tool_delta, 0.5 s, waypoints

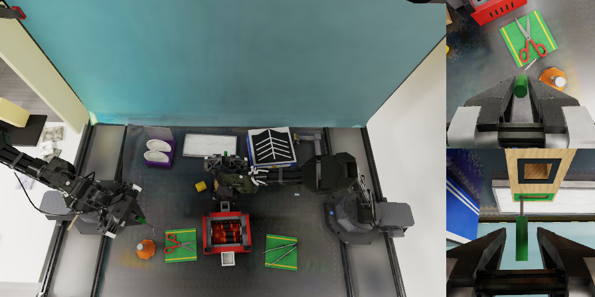R 16 942 425, 4 75 66, -100 2 4, 33. L -243 821 165, 54 82 -21, -37 0 -93, 12. Camera 1034, 1 90 44, 100 -1 0

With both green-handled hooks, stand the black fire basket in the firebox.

R478495433500502504503 L500500500500500500488
